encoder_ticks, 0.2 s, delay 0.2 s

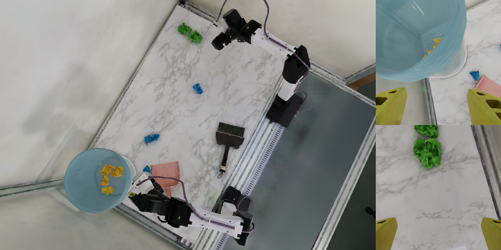R joints -14 104 86 -41 -2 -6, 444 -417 149, 48 -12 -87, -24 -97 0, 88. L joints 15 85 93 -51 3 35, 400 391 312, 72 10 -68, -22 -90 -37, 59. Camera 282 197 1344, 7 -12 -99, -87 -49 0
1886,3233,3029,1580,2028,1983,88,2219,3016,3103,1471,2086,2445,59

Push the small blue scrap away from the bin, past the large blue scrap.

1886,3233,3029,1580,2028,1983,89,2178,3072,2933,1560,2068,2712,59
